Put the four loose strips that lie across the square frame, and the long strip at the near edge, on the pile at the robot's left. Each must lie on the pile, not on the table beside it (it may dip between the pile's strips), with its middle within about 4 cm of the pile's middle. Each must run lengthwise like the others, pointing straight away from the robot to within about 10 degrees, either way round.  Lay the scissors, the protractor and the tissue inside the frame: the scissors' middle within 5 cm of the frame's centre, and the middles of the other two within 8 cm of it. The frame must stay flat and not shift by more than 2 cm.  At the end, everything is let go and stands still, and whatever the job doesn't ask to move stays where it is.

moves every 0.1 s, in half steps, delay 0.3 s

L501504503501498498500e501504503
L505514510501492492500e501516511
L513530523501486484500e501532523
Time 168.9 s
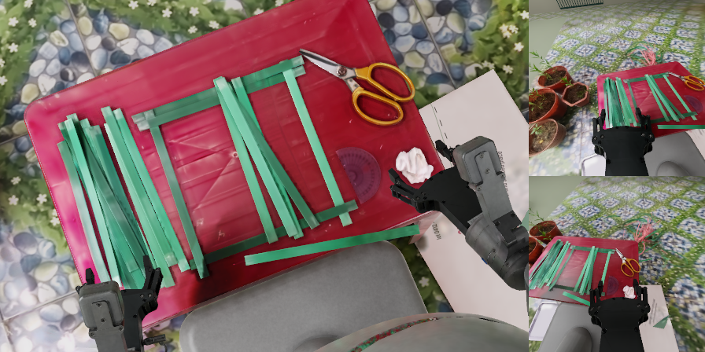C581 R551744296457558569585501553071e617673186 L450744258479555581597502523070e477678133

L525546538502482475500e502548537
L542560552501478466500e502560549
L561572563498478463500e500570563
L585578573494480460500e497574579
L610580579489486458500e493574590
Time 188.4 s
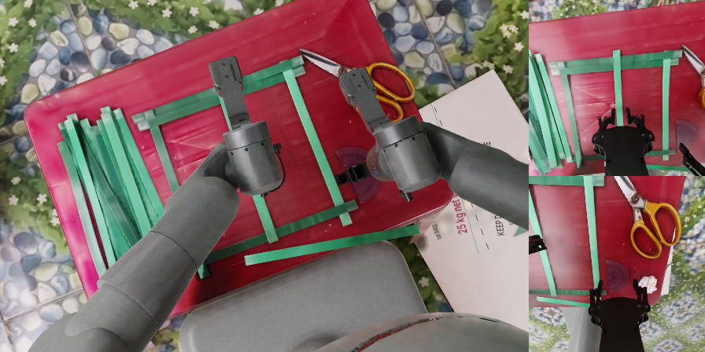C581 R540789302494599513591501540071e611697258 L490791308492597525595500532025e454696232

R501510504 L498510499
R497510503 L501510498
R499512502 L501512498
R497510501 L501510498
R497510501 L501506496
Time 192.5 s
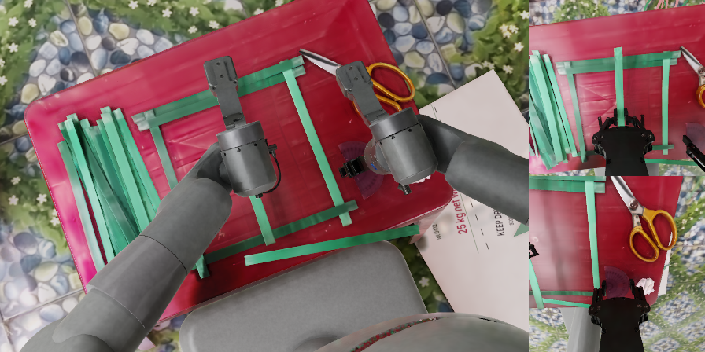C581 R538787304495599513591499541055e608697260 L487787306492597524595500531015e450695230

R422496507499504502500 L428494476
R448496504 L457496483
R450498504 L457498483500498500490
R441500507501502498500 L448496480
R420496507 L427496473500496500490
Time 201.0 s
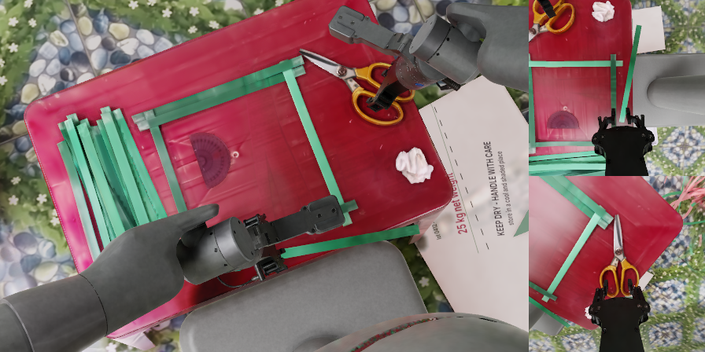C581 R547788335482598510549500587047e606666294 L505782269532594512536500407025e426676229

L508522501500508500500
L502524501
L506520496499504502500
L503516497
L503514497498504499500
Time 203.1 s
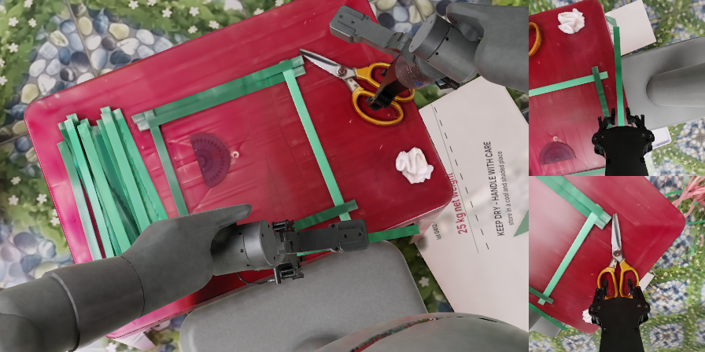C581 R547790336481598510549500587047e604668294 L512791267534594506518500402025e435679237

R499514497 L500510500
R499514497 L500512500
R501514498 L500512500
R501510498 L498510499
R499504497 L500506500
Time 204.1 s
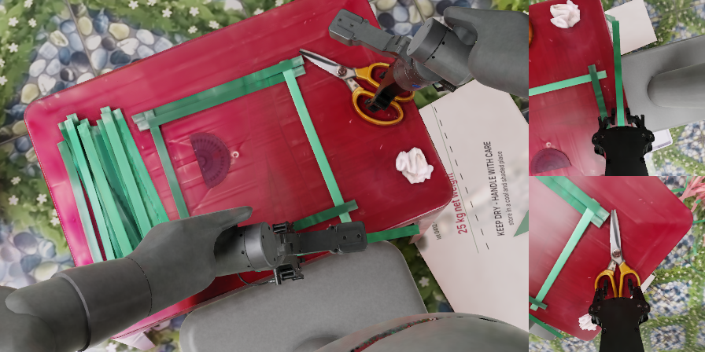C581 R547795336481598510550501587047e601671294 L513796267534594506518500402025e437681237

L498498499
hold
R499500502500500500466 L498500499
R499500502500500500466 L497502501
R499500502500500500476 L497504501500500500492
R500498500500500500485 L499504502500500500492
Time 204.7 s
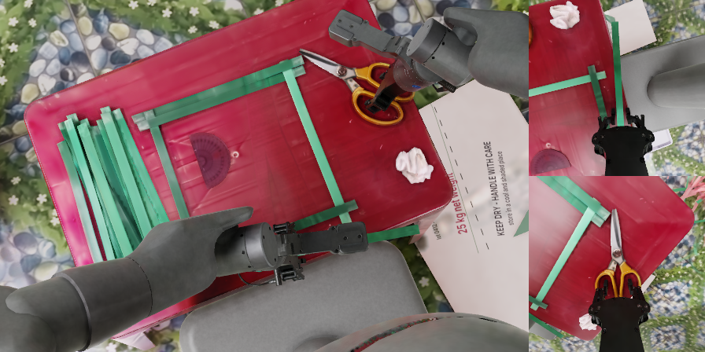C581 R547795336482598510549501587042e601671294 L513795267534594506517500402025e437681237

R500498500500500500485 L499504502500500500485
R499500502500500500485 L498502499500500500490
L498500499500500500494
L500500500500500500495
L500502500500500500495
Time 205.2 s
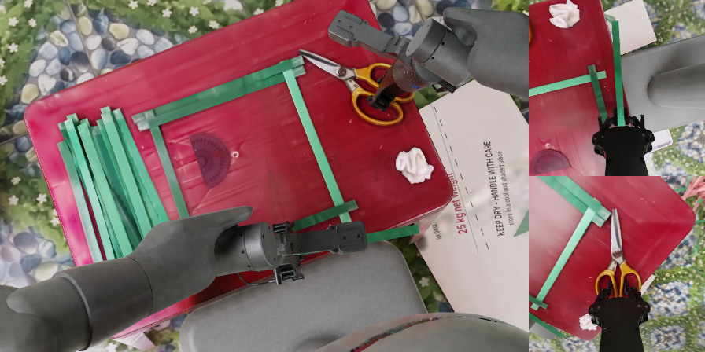C581 R547795336481598509549501587028e601671294 L513796267534594506517500402015e437681237

L500500500500500500504
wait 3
L494472500
L490442499
L490450505
L472458507503494499500
L450458504500488500500
L443456506500488500500
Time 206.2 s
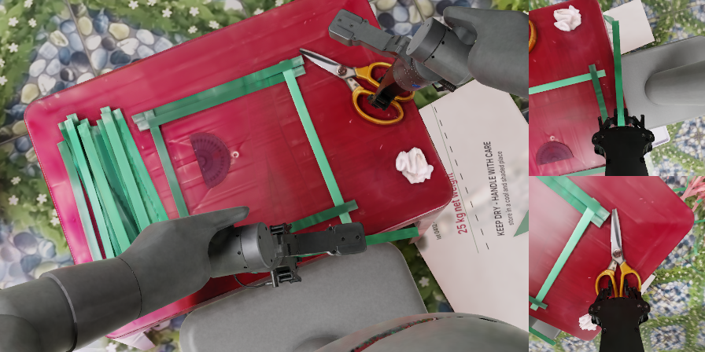C581 R547795336481598509549501587028e601671294 L511790266534594506517500401014e433678236

L451472509502478501500
L453488509502466501500
L456496506500462500500
L456498504499462497500
L456498506501460498500
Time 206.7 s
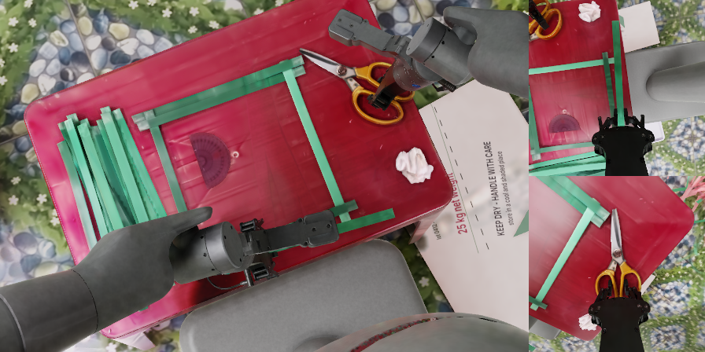C581 R547795336481598509549501587028e601671294 L500782267532594511531501405014e424672230

L454498506500460500500
R499470497 L459498503498462499500
R497440497 L458498505500464500500
R495448503 L473498504500478500500
R473466487501512503490 L478498501500480500500
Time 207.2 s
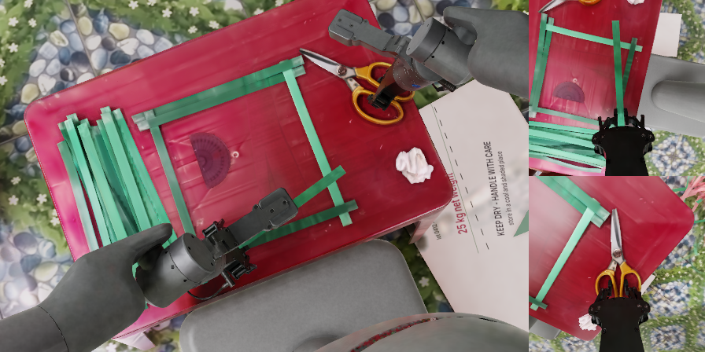C581 R547794336482598509549501587028e601670294 L488782269527594521562500421014e418674218

R456474462500520500490 L475498504501476498500
R449474451499518502490 L472500503499476497500
R449486451499518502490 L471498505500476500500
R447496450497522501490 L470498507500474500500
R439502442497522501490 L473498506501474498500
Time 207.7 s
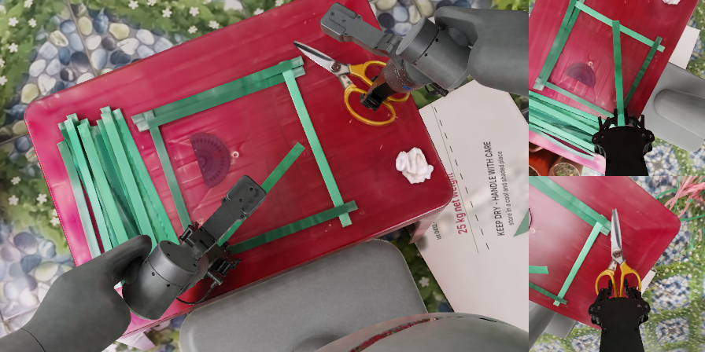C581 R541784332483598512557500582028e606668294 L480782270521594527578500437014e416675211

R460502461497512501490 L484498505500484500500
R460502461497512501490 L482498502500484500500
R455500459500520500490 L477498505501478498500
R436502440499522502490 L471498505500474500500
R461502459497512501490 L482498502500484500500
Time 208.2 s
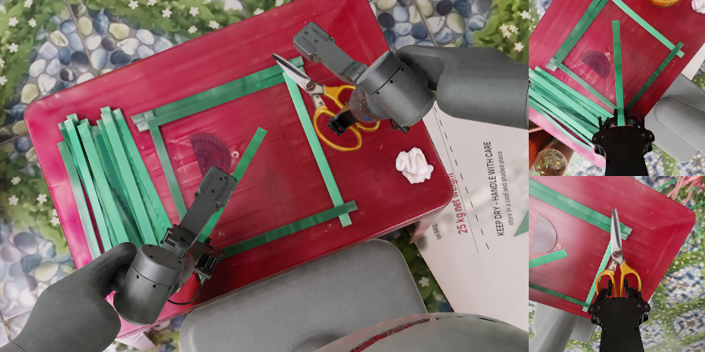C581 R530783323485598515570499572028e603673292 L474782271515594530589500454014e415676206

R462502462497512501490 L484498505503486499500
R456500460500520500490 L475498504501480498500
R438502441497522503490 L469498504500474500500
R461502459497512503490 L482498504500484500500
R464502463497514501490 L482498502500484500500
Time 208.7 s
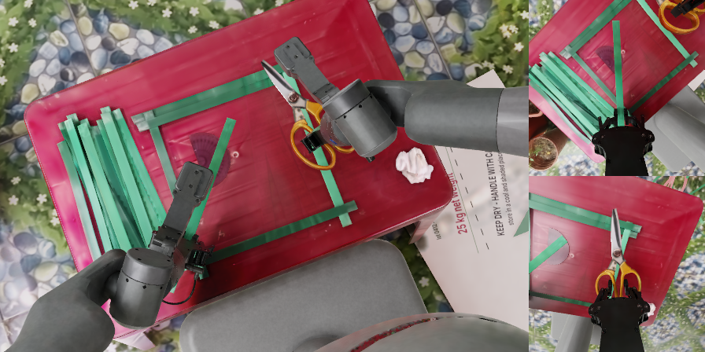C581 R520783314489598518580498560028e597680289 L468782271511594533595500469014e415676203

R456500460500520500490 L475498506500478500500
R436500440497522501490 L468498506500474500500
R462502462497514501490 L482498504500484500500
R465514465497512501490 L480500504502484501500
R462526462498518499490 L473500506502478501500
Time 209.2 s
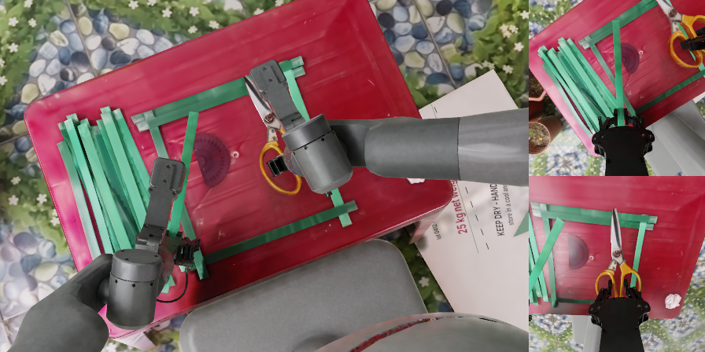C581 R507782304491598520589499546028e588687286 L462781272504594534599500488014e415677200

R448530447498518499490 L467500504500474500500
R467548466498512499490 L462498506500470500500
R485564482498506499490 L459498507500466500500
R501550492 L471498505500476500500
R503522491 L469504504500476500500
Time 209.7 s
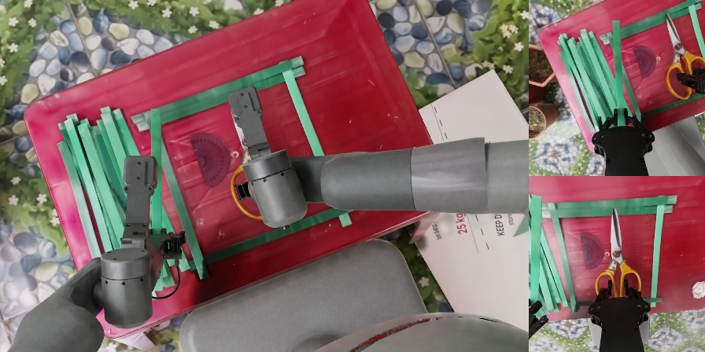C581 R498786296493598521594499534028e578693281 L457781273498594534600500504014e415677198

R502506494 L462508506500470500500
R501502496 L471506505502478501500
R501502496 L488512504503490499500
R501502496 L495522503501494498500
R501502496 L497522503500494500490
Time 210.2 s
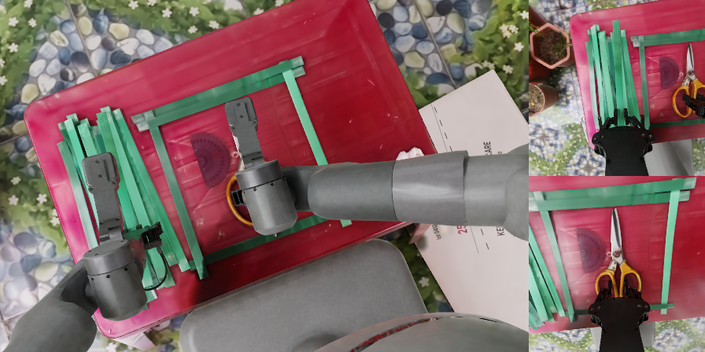C581 R496794294494598520595499532028e573695277 L447782274489594532595501531014e416679197

R501502496 L499518504
Re499492510 L497514501500498500504
Re498492512 L497512501
R500498506 L499512502500498500500
L499512502
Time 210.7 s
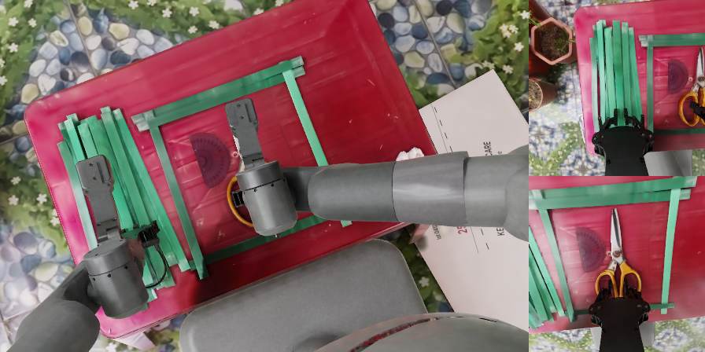C581 R496795293494598520595499532028e573695277 L445787274487594532593501536014e418681197

L499512502501496498500
L499508502
hold
L501498503500500500490
L501498503
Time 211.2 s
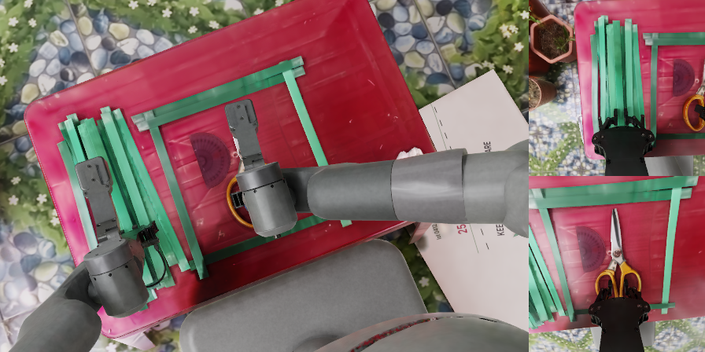C581 R496795293494598520595499532028e572695278 L444790274487594531593501538014e419682198

L501498504500500500504
hold
hold
hold
hold
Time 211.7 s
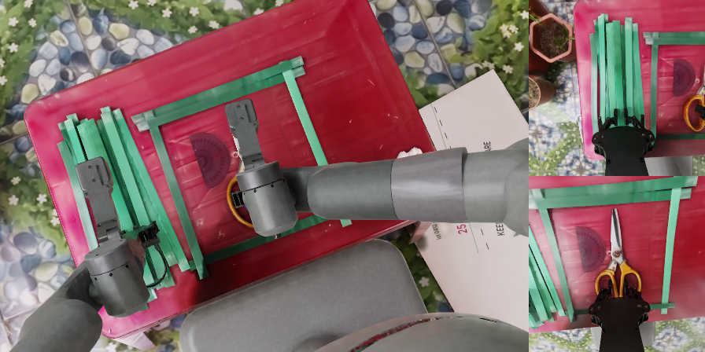C581 R496795293494598520595499532028e572694278 L445790274487594531593500538014e419683198

hold
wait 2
R500500500500500500515 L500500500500500500514
R500500500500500500515 L500500500500500500512
R500500500500500500513 L500500500500500500508
hold
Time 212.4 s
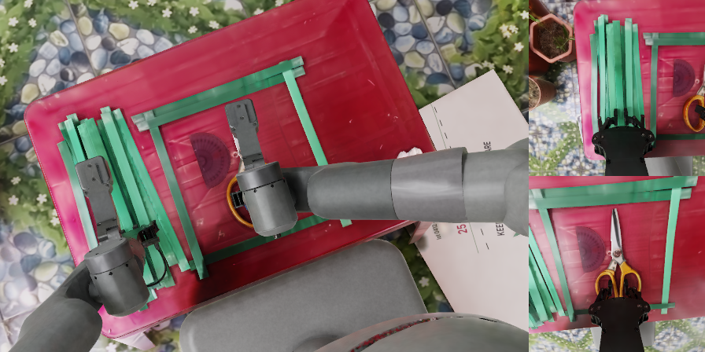C581 R496795293494598520595499532028e572694278 L444790274487594531593500538015e419683198

hold
hold
hold
R501470496 L501476496
R502440494 L503450491
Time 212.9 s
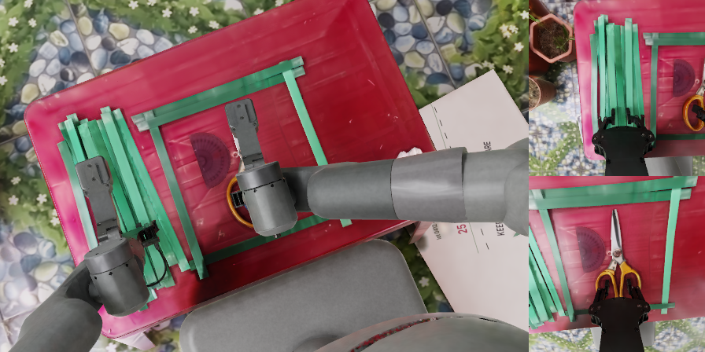C581 R496795293494598520595499532041e572694278 L444790274487594531593500538025e419683198

R528430503497496501529 L498426480
R560436510496490501529 L494416466
R581466517497488497520 L490434467
R573486514497488497505 L493456472
R572496512496488499500e559464520 L492466474
R572498512496488499500e559462520 L494480485
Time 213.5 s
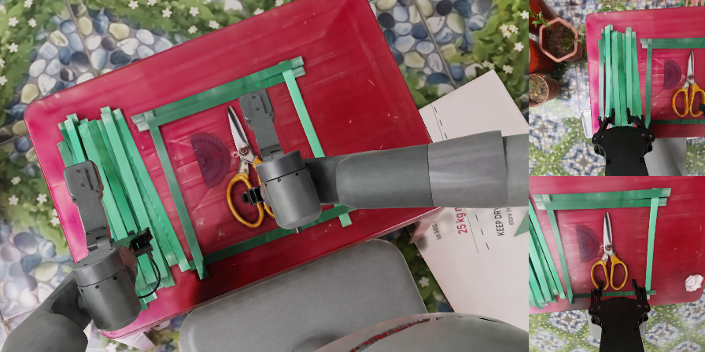C581 R502783293494598518594500535066e582691283 L444777270487594531592501538025e414676192

R575498515497488497500 L499494496
R571498514495488496500 L503498499
R573498514495488496500
R575496517497488497500
R573498514497490497500
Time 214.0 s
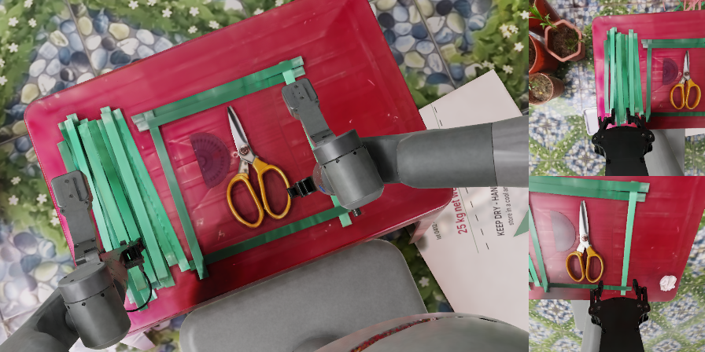C581 R522781296494599513589500545070e599682287 L442770265487594531593501538025e411670188

R574498512497490497500
R574498512495488496500
R574498512495488496500
R571500515497488497500
R568502512497490497500
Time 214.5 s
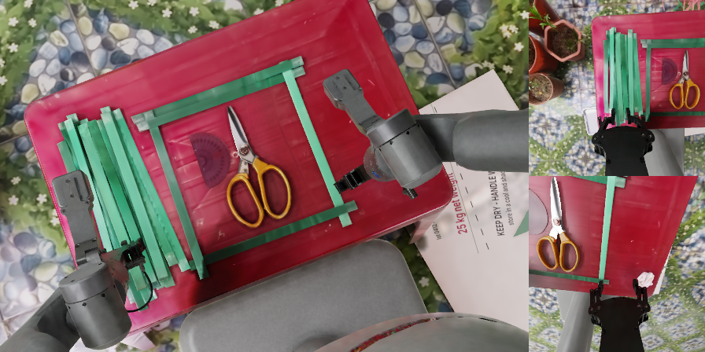C581 R540781299495600508584500554070e612674286 L443770265487594531593500538025e411670188

R558504509497492497500
R546504509499492497500
R527502507
R518510504
R512518502
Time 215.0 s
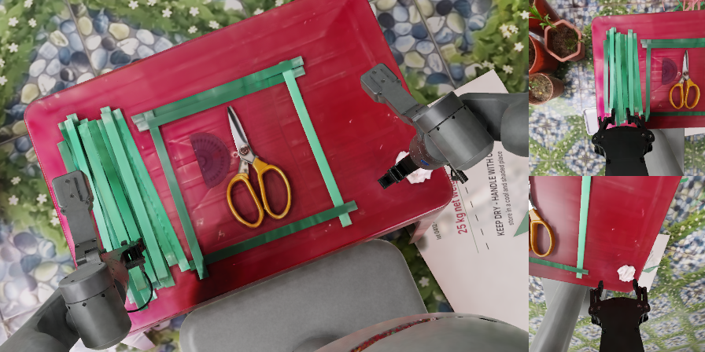C581 R556781301496600504579501562070e620667285 L443770265487594531593500538025e411670187

R511522499499498497500
R508520496
R505516497
R508514496
R506514496
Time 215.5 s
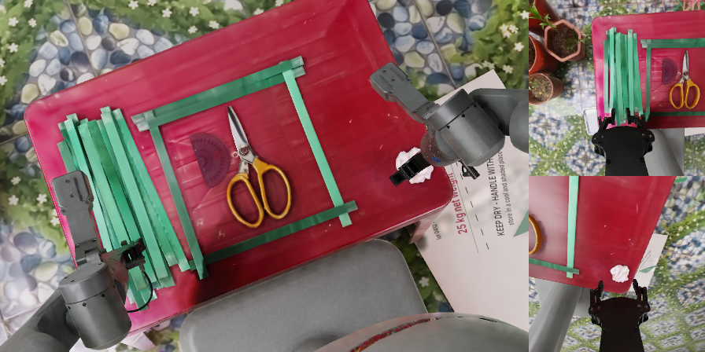C581 R560784303497600504578500563070e621666284 L443770265487594531593500538025e411670187

R506514496
R505512497498498499500
R503508497
R501504496
R499502496
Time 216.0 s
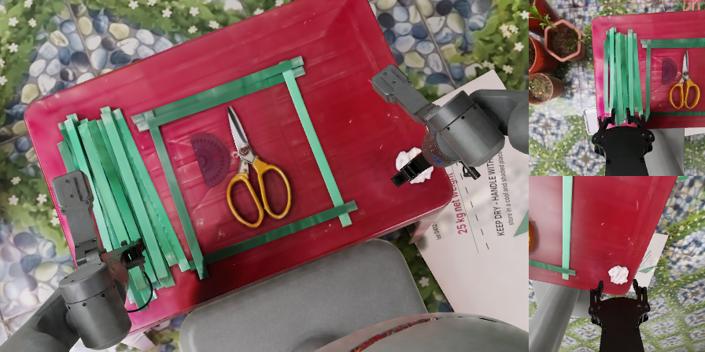C581 R561787303497600503577500563070e621667284 L443770265487594531593500538025e411670187

R499502496
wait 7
R501506503500496500500
R501510503500492500500
R501510503500492500500
R499510504500494500500
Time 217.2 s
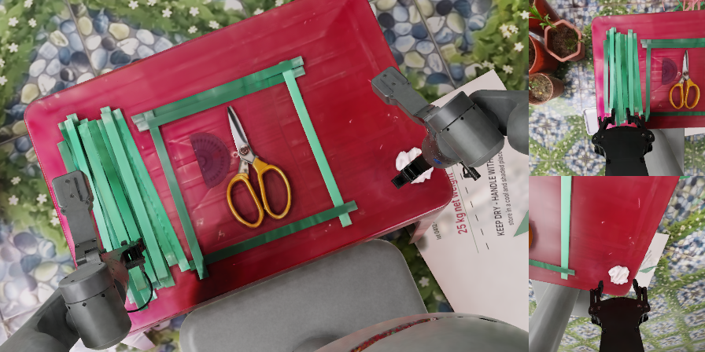C581 R561788303498600503576500564070e620668284 L443770265487594531593500538025e411670187

R498510506500494500500
R498508506
R498508506502496501500
R498510506
R499508504
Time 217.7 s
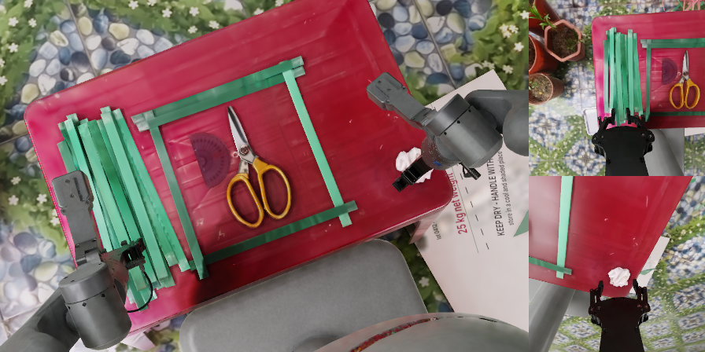C581 R562791302498600502572500569070e619669285 L443770265487594531593500538025e411670187

R499510502
R500512500
R500512500
R500510500
R498512499
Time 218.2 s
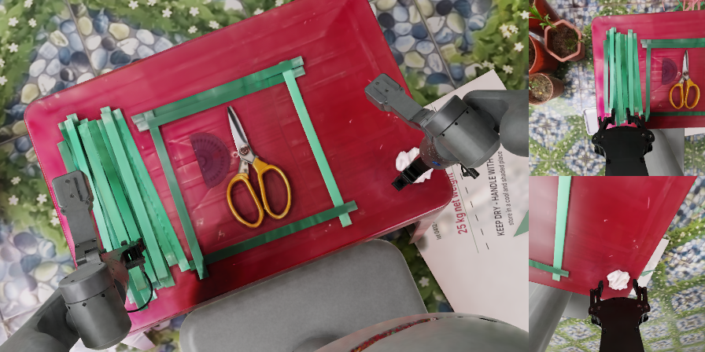C581 R562793303498600503571500570070e618670285 L443770265487594531593500538025e411670187

R498510499
R499508502
R499506502
R500506500
R500506500
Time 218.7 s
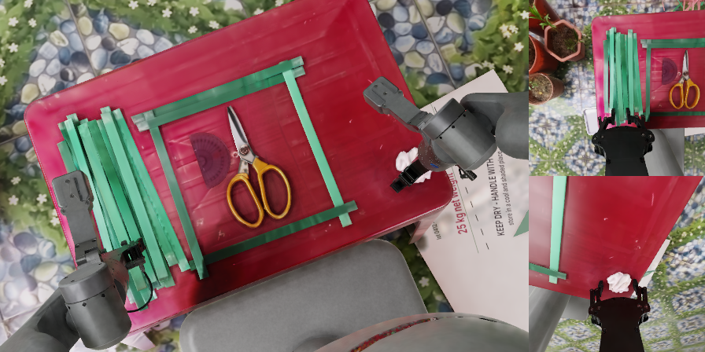C581 R561796303498600503571500570070e616671285 L443770265487594531593500538025e411670187

R499506502
R500500500
hold
R500498500
hold
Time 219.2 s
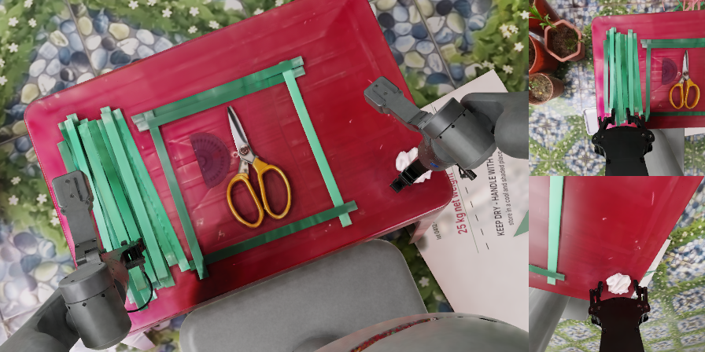C581 R562797303498600503571500570071e616672285 L443770265487594531593500538025e411670187

hold
R501498503
R501498503500500500465
R499498502500500500465
R501498503500500500475
R501498503500502500492
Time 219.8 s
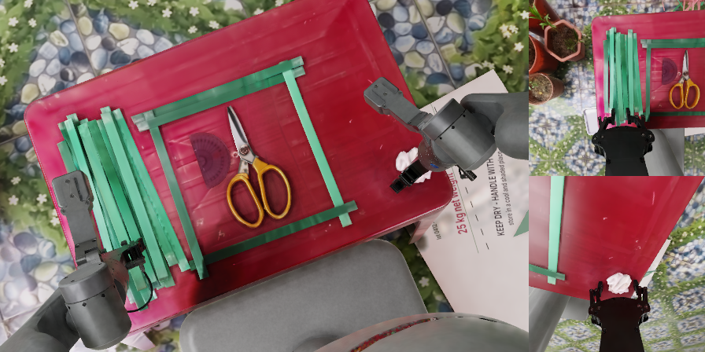C581 R561797303497600502571500570066e616672285 L443770265487594531593500538025e411670187

R499498502500502500495
R497496501500500500495
R499498502500500500495
R499498502500500500505
R499498504
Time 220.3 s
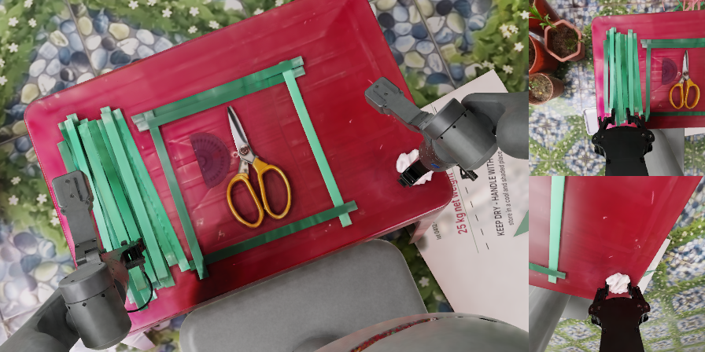C581 R562796303498600502571500570041e617671285 L443770265487594531593500538025e411670187

R499498504
R499498504
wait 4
R498468499
R498438499
R465434511502514501500
R435446516502528501500
R416470516501530504500
R418490517501528503500
R439500513502522501500
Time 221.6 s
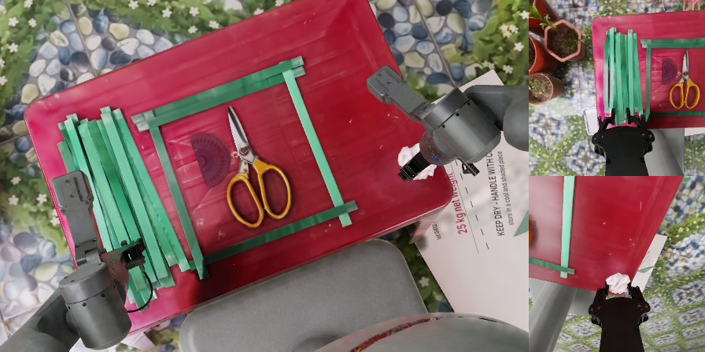C581 R559786304499600502576499565041e618668285 L443770265487594531593500538025e411670187

R438500509499522502500
R437502511500528500500
R441502507500522500500
R439502505500522500500
R435502510500528500500
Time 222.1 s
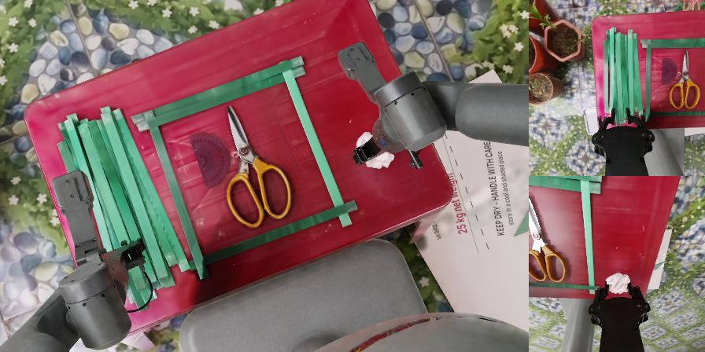C581 R542783308499600503590500544041e609674288 L443770265487594531593500538025e411670187

R439502507499522502500
R442502508499522502500
R437502511500528500500
R439502507500524500500e446528490
R439502507500522500500e443528487
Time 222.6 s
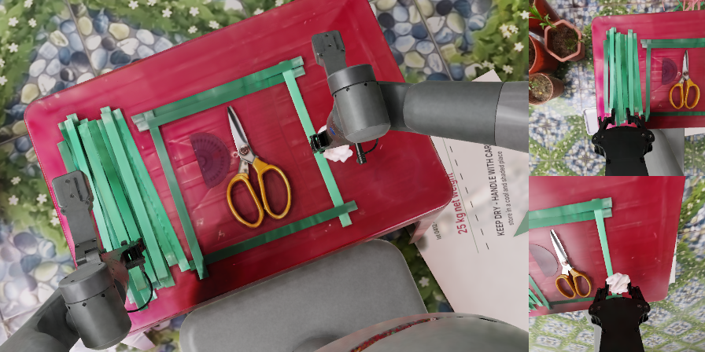C581 R526783311499600504597500524041e596680289 L443770265487594531593500538025e411670187

R436504508500528500500
R441502505499524502500
R447516506497520501500
R453526509500520500500
R452526505500518500500
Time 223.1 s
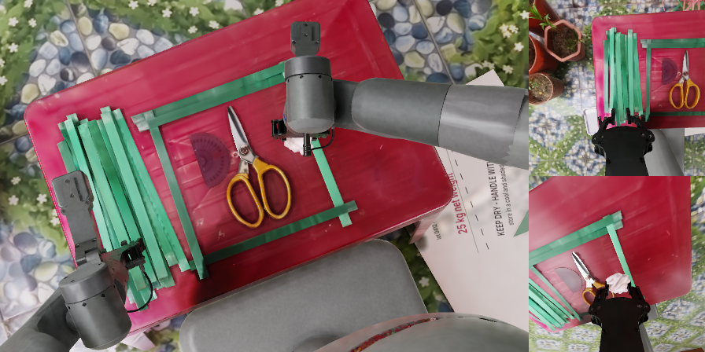C581 R511783314500600504600500501041e582686288 L443770265487594531593500538025e411670187

R467518504500512500500
R484520505500506500500
R493524502e479514482
R498526499e483514482
R497524491
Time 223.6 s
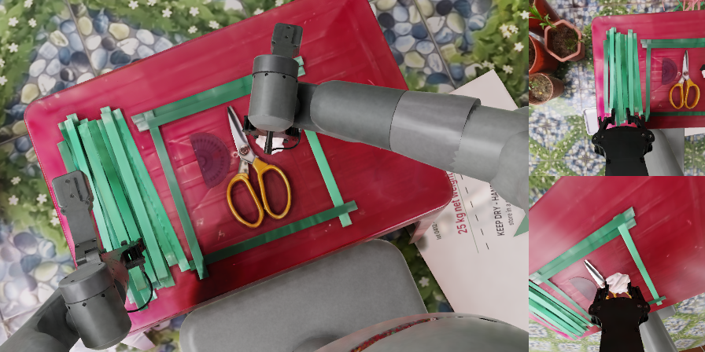C581 R501788315500600504599500487041e569688285 L443770265487594531593500538025e411670187

R500520494500502500500
R499516496
R500518494
R499518496
R500516494
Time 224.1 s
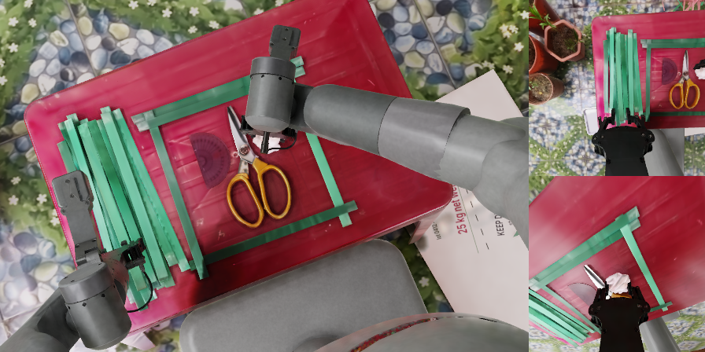C581 R500792316500600504599501486041e566690283 L443770265487594531593500538025e411670187

R502510494
R502506494
R502506494
R502506494
R501502496
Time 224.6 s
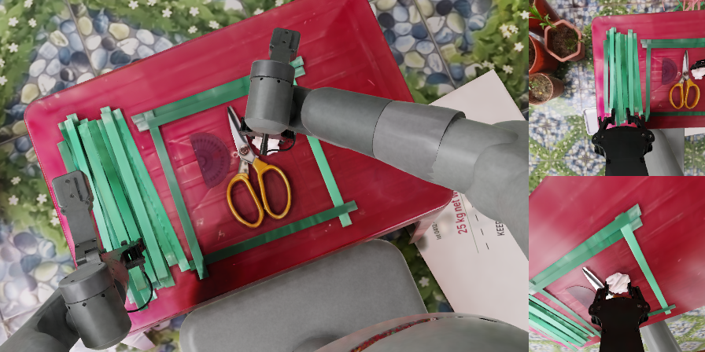C581 R500795316500600504599501485041e564690282 L443770265487594531593500538025e411670187

hold
hold
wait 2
R500500500500500500514
R500500500500500500513
R500500500500500500510
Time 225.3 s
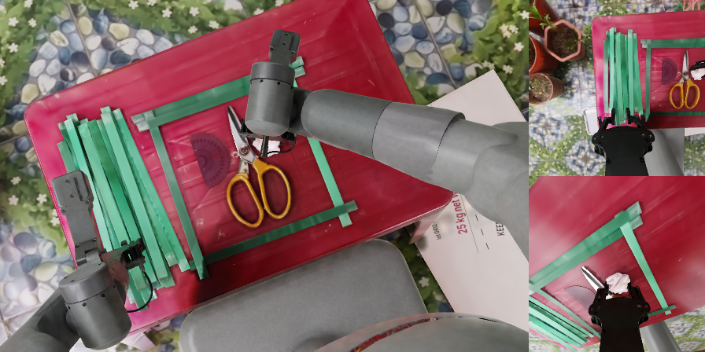C581 R500795316500600504599501486041e564690282 L443770265487594531593500538025e411670187

hold
hold
hold
hold
R500466500
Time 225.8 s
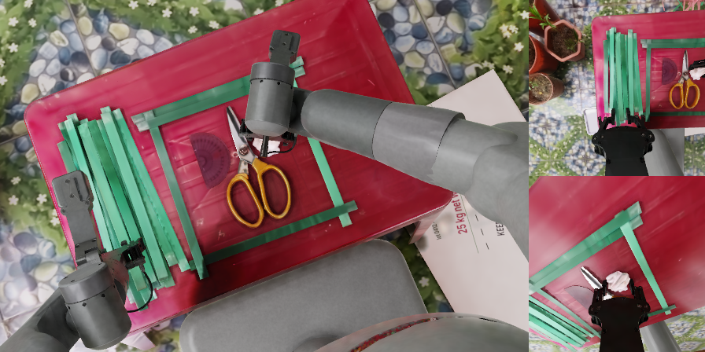C581 R500795316500600504599501486053e565690282 L443770265487594531593500538025e411670187

R501430498
R523408501
R547400505
R576410507
R589420500
R585436497
R575444498
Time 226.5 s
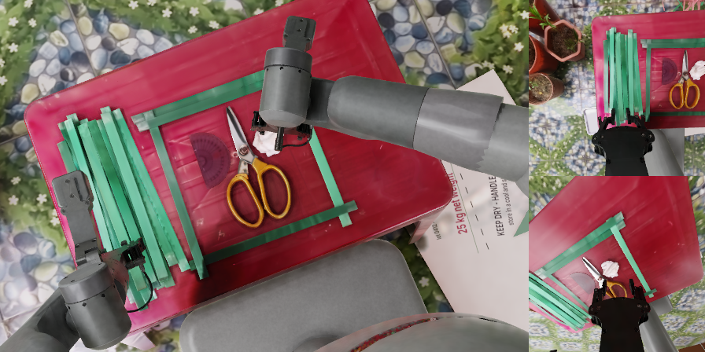C581 R507777315501600504599500486053e579688286 L443770265487594531593500538025e411670187

R540468499
R515488505
R497496501
R497496501
R497496501
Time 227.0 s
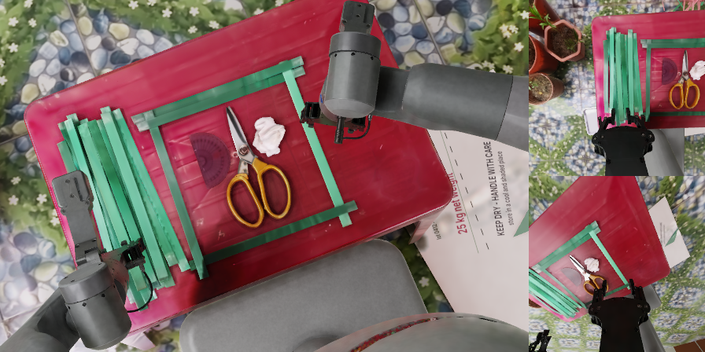C581 R524765314501600504599500486053e599682287 L443770265487594531593500538025e411670187

R497496503
R499498504
hold
hold
hold
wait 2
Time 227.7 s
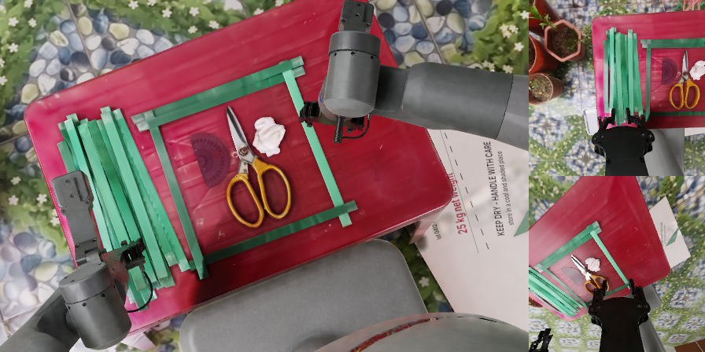C581 R524764314500600504599501486053e599682287 L443770265487594531593500538025e411670187

hold
hold
hold
hold
hold
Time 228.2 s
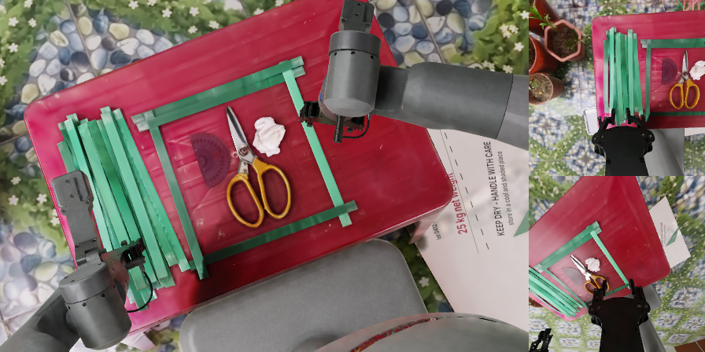C581 R524764314500600504599500486053e599682287 L443770265487594531593500538025e411670187

hold
hold
hold
hold
hold
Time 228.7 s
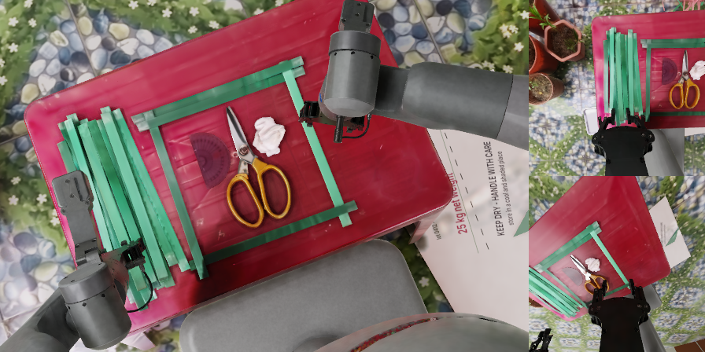C581 R524764314500600504599500486053e599682287 L443770265487594531593500538025e411670187

done
